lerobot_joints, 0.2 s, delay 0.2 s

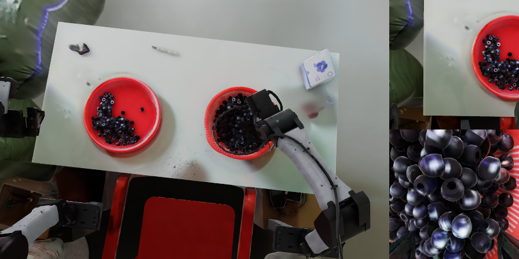R joints 33 109 89 -63 2 18, 325 -189 95, 10 2 -99, 25 -97 0, 71. L joints 13 76 98 -84 5 11, 267 438 307, 47 2 -88, 3 -100 -1, 98. Camera 143 -10 1060, 17 2 -98, 11 -99 0
{"right_j1.pos": 32.5, "right_j2.pos": 109.5, "right_j3.pos": 88.5, "right_j4.pos": -63.3, "right_j5.pos": 1.7, "right_j6.pos": 18.0, "right_grip.pos": 73, "left_j1.pos": 13.4, "left_j2.pos": 75.8, "left_j3.pos": 97.6, "left_j4.pos": -84.5, "left_j5.pos": 5.2, "left_j6.pos": 10.6, "left_grip.pos": 100}

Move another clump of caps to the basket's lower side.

{"right_j1.pos": 32.5, "right_j2.pos": 109.5, "right_j3.pos": 88.5, "right_j4.pos": -63.3, "right_j5.pos": 1.7, "right_j6.pos": 18.0, "right_grip.pos": 68, "left_j1.pos": 13.4, "left_j2.pos": 75.8, "left_j3.pos": 97.6, "left_j4.pos": -84.5, "left_j5.pos": 5.2, "left_j6.pos": 10.6, "left_grip.pos": 100}
